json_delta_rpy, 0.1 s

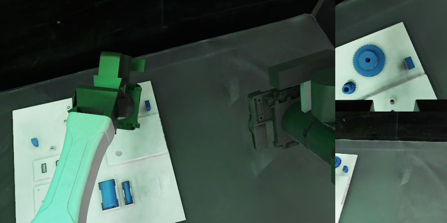R 340 -244 236, 76 1 -65, 2 -100 0, 73. L 489 8 74, 39 -19 -90, -45 -90 0, 10. Camera 182 -7 757, 41 -11 -91, -31 -95 -2

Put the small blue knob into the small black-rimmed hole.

{"left": {"position": {"x": -7.3, "y": 8.2, "z": 2.3}, "rotation": {"roll": 0.3, "pitch": 0.6, "yaw": 0.7}, "grip": 0.00}}
